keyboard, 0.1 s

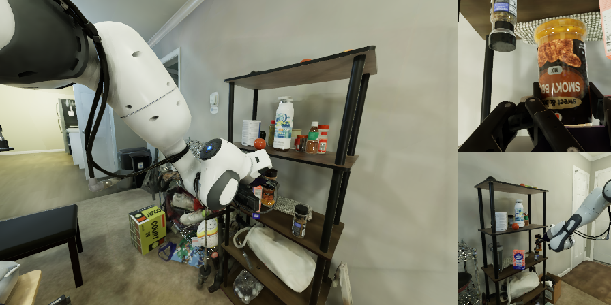R 173 244 568, 63 52 57, -67 0 74, 50. Camera 124, 1 20 98, 100 -5 0

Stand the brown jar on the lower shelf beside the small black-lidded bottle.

> d2 f10 w4 x40
